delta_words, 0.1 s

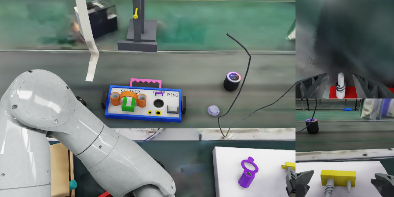R 475 757 269, 10 34 94, 99 0 -11, 79. L -27 835 243, -19 94 29, -83 0 -55, 31. Camera 855, 1 81 58, 100 -1 0

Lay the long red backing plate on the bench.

R right 0 tipaway 0 L close 5
